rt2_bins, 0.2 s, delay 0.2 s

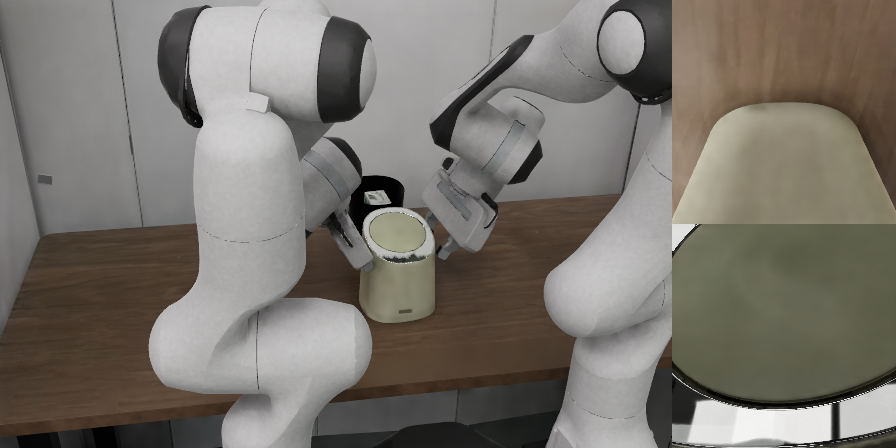R 373 -136 116, 1 54 -84, 100 -3 0, 64. L 375 4 115, -2 -51 -86, 100 -3 0, 63. Camera -704 366 782, 84 -25 -47, -28 -96 0

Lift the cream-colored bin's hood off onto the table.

0 128 117 133 127 129 125 63 128 140 129 129 129 128 50
